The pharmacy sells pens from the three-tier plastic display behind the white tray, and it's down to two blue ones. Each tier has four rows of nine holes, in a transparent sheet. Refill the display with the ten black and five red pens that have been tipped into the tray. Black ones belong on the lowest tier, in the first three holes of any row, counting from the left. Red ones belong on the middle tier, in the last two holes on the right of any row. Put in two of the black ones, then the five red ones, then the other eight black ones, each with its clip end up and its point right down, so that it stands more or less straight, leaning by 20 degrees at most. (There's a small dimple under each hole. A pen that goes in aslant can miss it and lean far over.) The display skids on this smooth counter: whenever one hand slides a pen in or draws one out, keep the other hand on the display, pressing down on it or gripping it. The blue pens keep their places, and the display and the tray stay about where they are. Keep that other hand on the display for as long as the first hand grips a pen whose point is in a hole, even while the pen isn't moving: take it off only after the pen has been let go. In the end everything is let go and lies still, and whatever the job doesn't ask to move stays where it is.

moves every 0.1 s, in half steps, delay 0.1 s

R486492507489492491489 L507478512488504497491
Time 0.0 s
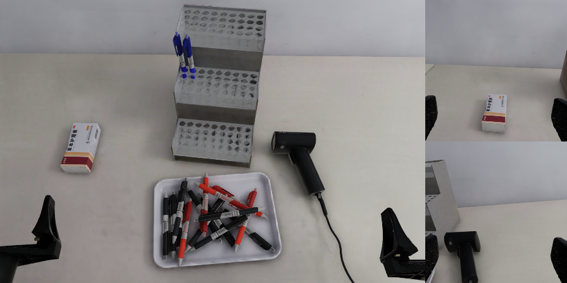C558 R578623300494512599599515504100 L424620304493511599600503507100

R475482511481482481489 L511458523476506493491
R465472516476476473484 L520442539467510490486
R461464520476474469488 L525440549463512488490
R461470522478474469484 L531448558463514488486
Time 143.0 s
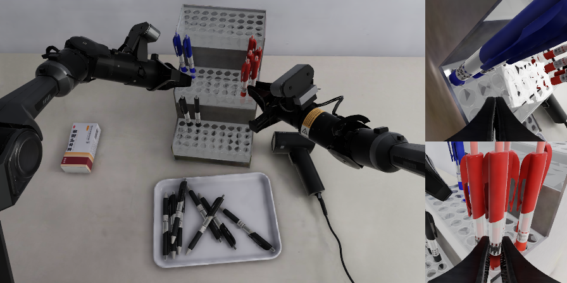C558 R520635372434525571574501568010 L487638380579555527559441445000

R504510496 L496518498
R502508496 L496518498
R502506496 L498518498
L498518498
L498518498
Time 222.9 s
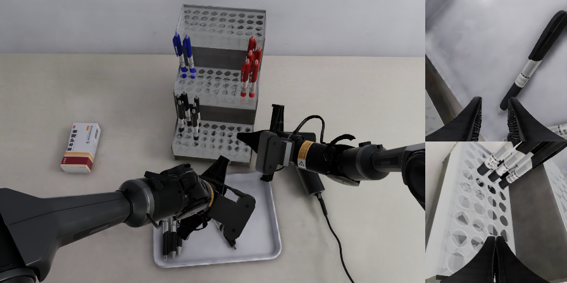C558 R515660359421538548514435574000 L500663321516594530448534422023

R504520492494500496500 L503508478494534540500
R504520492494500496500 L501506480494532538500
R504520492494500496500 L499504480492530537500
R502520492494500496500 L497504484494524530500
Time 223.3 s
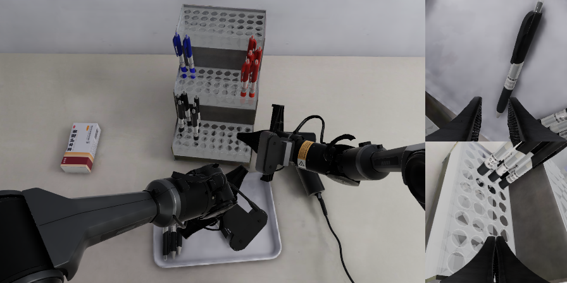C558 R515660359421538548514435574000 L502664318501597525427518434023

R504520492494500496500 L497502484494524528500
R504520492494500496500 L497500484494524528500
R504520492494500496500 L497500484494524528500
R504520492494500496500 L495500488495516520500
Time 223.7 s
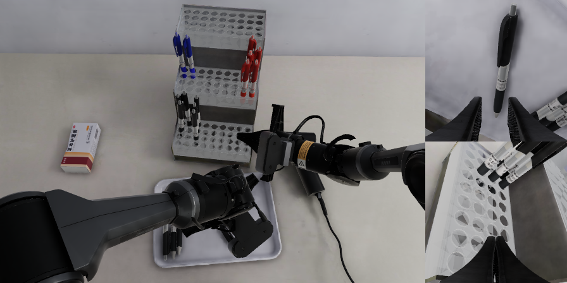C558 R515660359421538548514435574000 L502663316492597522419507441023

R504520492494500496500 L496502494497508512500
R504520492494500496500 L496502498498504506500
R504520492494500496500 L496504500
R504520492494500496500 L496504498
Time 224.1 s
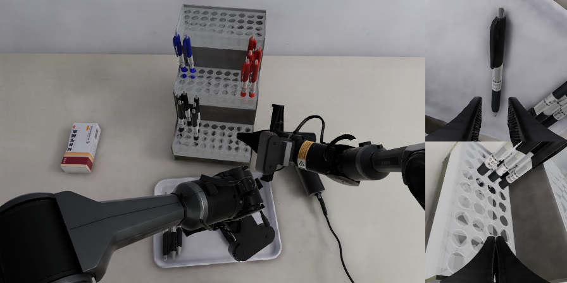C558 R515660359421538548514435574000 L502663315488597521417502445023

R504520492494500496500 L496504500
R504520492494500496500 L498504500
R504520492494500496500 L498502500
R504520492494500496500
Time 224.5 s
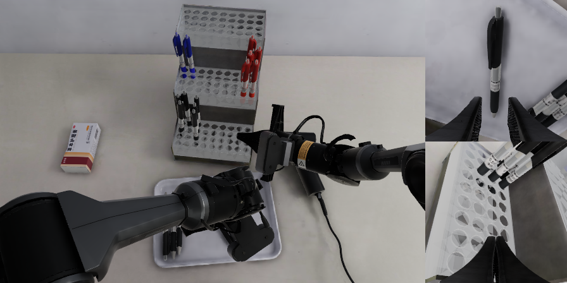C558 R515660359421538548514435574000 L502664315487597521416500446023

R502520492494500496500
R504520492494500496500
R504520492494500496500
R504520492494500496500
R504520492494500496500 L498518502
R502520492494500496500 L496538504
R504520492494500496500 L496550506
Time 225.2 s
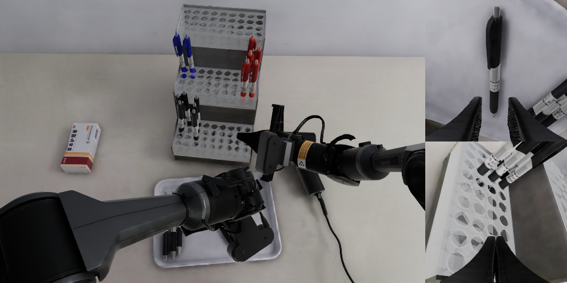C558 R515660359421538548514435574000 L501665315486597521416499446023

R504520492494500496500 L496554508502498498500
R504520492494500496500 L496546508
R504520492494500496500 L496538508
R504520492494500496500 L496530506
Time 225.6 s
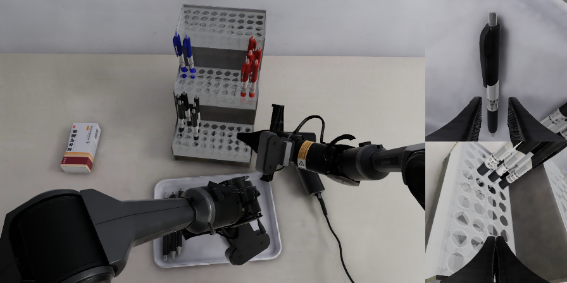C558 R515660359421538548514435574000 L501672315485596522415498447023

R504520492494500496500 L496526508
R504520492494500496500 L496518506
R504520492494500496500 L494512506
R504520492494500496500 L494508504
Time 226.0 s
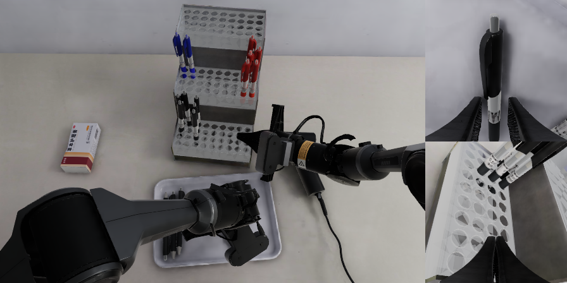C558 R515660359421538548514435574000 L501675316485596522415499448023

R504520492494500496500 L494506504
R504520492494500496500 L494506502
R502520492494500496500 L496506502
R504520492494500496500 L496504502
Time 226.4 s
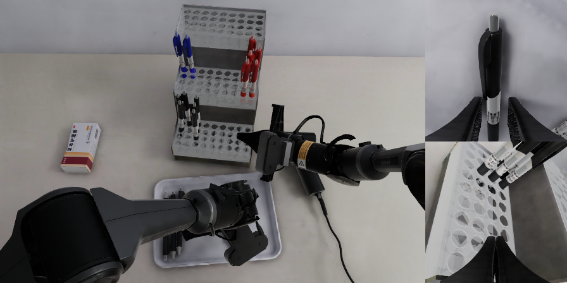C558 R515660359421538548514435574000 L500676316485597522415499447023

R504520492494500496500
R504520492494500496500 L498502502500498500477
R504520492494500496500 L498502500500500500477
R504520492494500496500 L498502498498500502491
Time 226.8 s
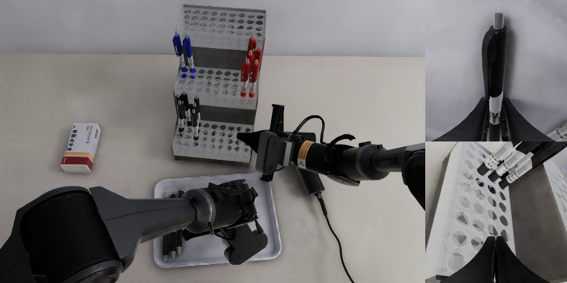C558 R515660359421538548514435574000 L500676316486597522416500446010

R504520492494500496500 L498502498498500502491
R504520492494500496500 L498502498500500502491
R504520492494500496500 L500488500
R502520492494500496500 L500474500
R504520492494500496500 L500454500
R504520492494500496500 L500434500
R504520492494500496500 L504442502
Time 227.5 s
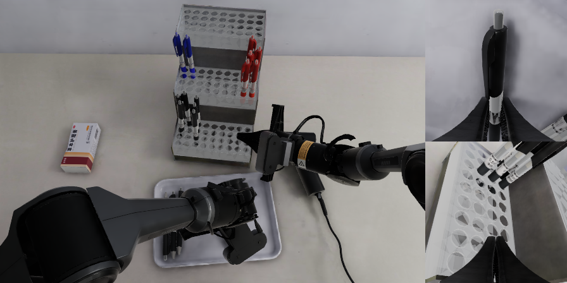C558 R515660359421538548514435574000 L499672316484596522416499446010

R502520492494500496500 L506460500
R504520492494500496500 L506476500
R504520492494500496500 L506482500
R504520492494500496500 L506482500
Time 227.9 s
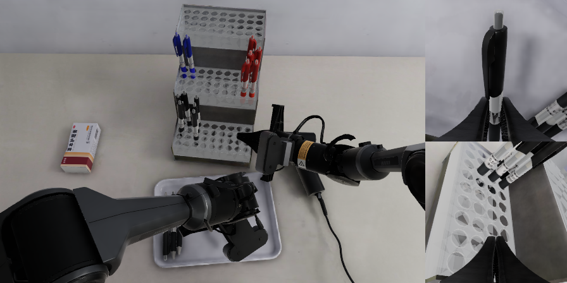C558 R515660359421538548514435574000 L499670316484596522416499446010

R504520492494500496500 L508482500
R504520492494500496500 L506484500
R502520492494500496500 L504490500
R504520492494500496500 L502496500
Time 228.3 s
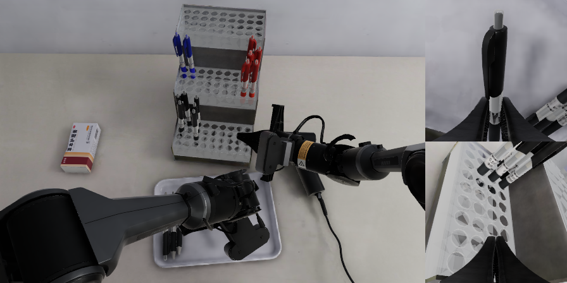C558 R515660359421538548514435574000 L500668316485596522416500446010

R504520492494500496500
R504520492494500496500
R504520492494500496500
R504520492494500496500
R504520492494500496500 L484484509507492490491
R504520492494500496500 L467468520515482479491
R502520492494500496500 L455460525520476469491
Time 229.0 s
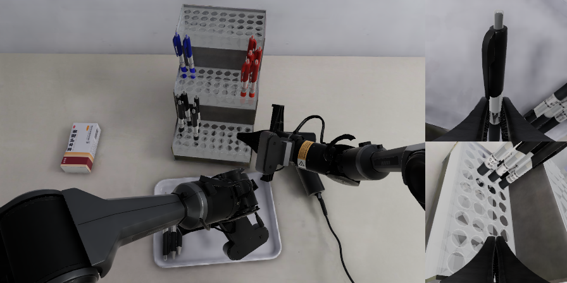C558 R515660359421538548514435574000 L498665317488596524418504443010

R504520492494500496500 L453460527524474465491
R504520492494500496500 L451462521524474463491
R502520492494500496500 L451464515522474461491
R502520492494500496500 L452466507520476461491
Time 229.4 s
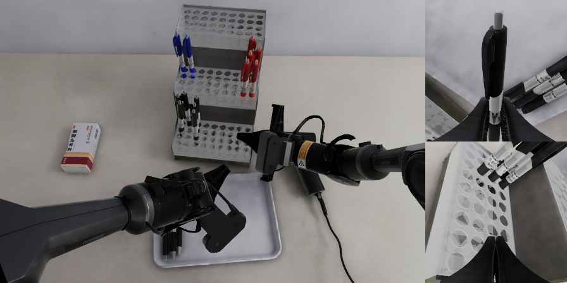C558 R515660359421538548514435574000 L490658319500594533428523434010

R504520492494500496500 L454468501518476459491
R504520492494500496500 L456472496516478457491
R504520492494500496500 L458474492516478457491
R504520492494500496500 L466478504514478457491
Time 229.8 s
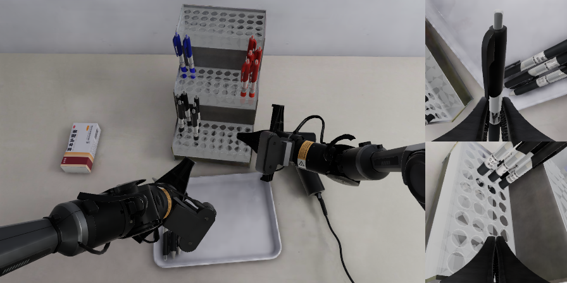C558 R515660359421538548514435574000 L480652319517588545448546428010

R504520492494500496500 L475482515512476457491
R504520492494500496500 L484482529508474456491
R504520492494500496500 L490482535508474456491
R502520492494500496500 L490480537506474456491
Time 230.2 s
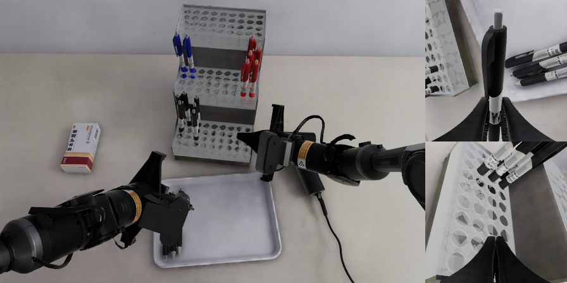C558 R515660359421538548514435574000 L476649322527581552468558425010

R504520492494500496500 L490480535506474456491
R504520492494500496500 L490480533504478456491
R504520492494500496500 L490478529503478454491
R504520492494500496500 L487476525501478452491
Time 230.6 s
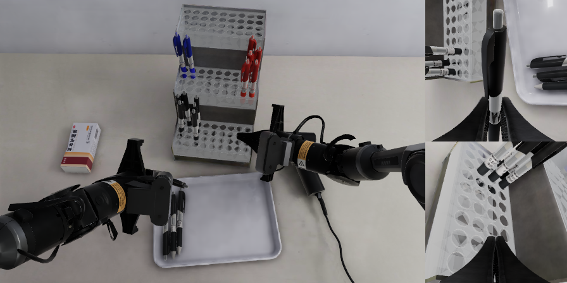C558 R515660359421538548514435574000 L473646328535573559493565424010

R502520492494500496500 L487474521499480452491
R502520492494500496500 L489474513497482450491
R504520492494500496500 L490474509497484450491
R504520492494500496500 L494476508495486450491
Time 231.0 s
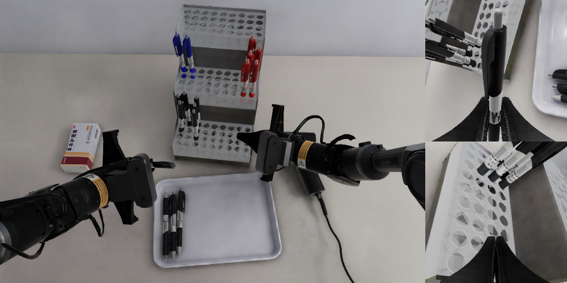C558 R515660359421538548514435574000 L469642332543563565519564425010

R504520492494500496500 L499474510495488450491
R504520492494500496500 L515478525491494448491
R504520492494500496500 L528484536487500449491
R504520492494500496500 L537490548485504449491
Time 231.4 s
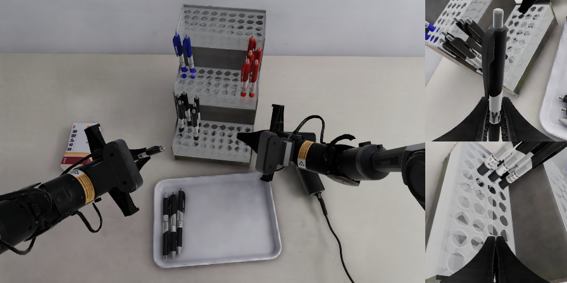C558 R515660359421538548514435574000 L468638337554551567543552426010

R502520492494500496500 L541490554483506449491
R502520492494500496500 L539494552481506449491
R504520492494500496500 L535496548479508449491
R504520492494500496500 L528502542479510449491
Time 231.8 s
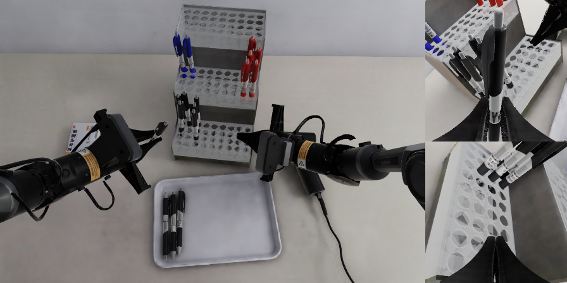C558 R515660359421538548514435574000 L473638347567541562553533422010

R504520492494500496500 L524504539477510449491
R504520492494500496500 L522508533477510453491
R504520492494500496500 L522508531478510457491
R504520492494500496500 L530510526484508469491
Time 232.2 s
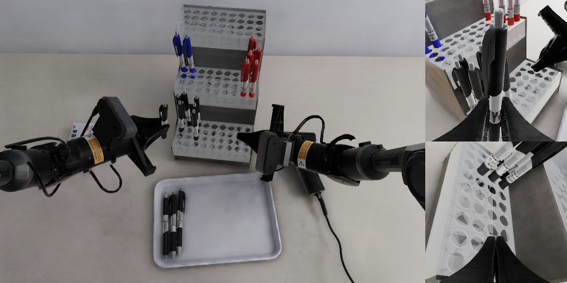C558 R515660359421538548514435574000 L476639353576532557556513418010

R504520492494500496500 L533510522489508479491
R504520492494500496500 L535510516493506484491
R504520492494500496500 L531506510493504488491
R504520492494500496500 L528504506495504490491
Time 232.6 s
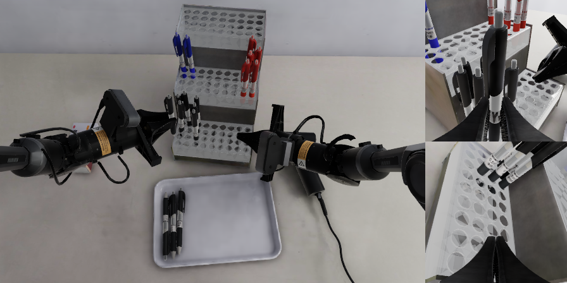C558 R515660359421538548514435574000 L479641358580528554555504416010

R504520492494500496500 L526502507495502490491
R504520492494500496500 L524504507496502492491
R502520492494500496500 L522506507496502492491
R504520492494500496500 L520508507496502494491
